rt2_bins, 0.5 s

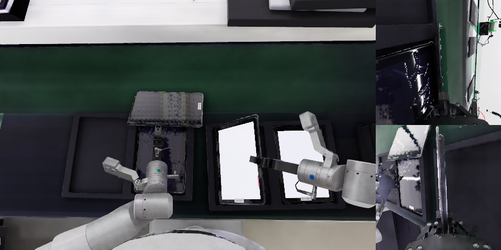R 273 -166 143, 31 66 -69, 4 -73 -68, 9. L 365 117 90, 86 6 -51, 51 -2 86, 0. Camera 147 1 855, 31 3 -95, 1 -100 -3

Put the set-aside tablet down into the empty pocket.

0 128 130 124 128 128 128 255 131 129 127 128 128 130 108
